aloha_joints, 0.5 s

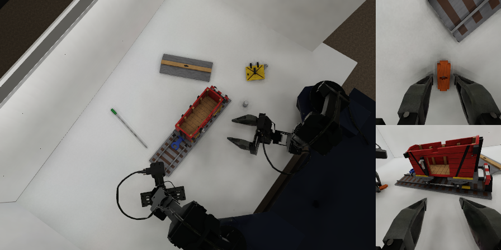R joints 85 40 62 63 -77 21, 193 -43 62, 89 35 -30, 31 -94 -18, 66. L joints 1 16 53 0 21 45, 250 299 13, 0 0 -100, -69 -72 0, 40. Camera 177 251 1280, 13 -17 -98, -80 -60 0
[0.013, 0.287, 0.918, -0.005, 0.366, 0.779, 0.58, 1.490, 0.704, 1.079, 1.094, -1.352, 0.370, 0.95]

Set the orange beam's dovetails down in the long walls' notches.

[0.014, 0.278, 0.918, -0.005, 0.375, 0.779, 0.00, 1.490, 0.704, 1.079, 1.094, -1.352, 0.370, 0.95]
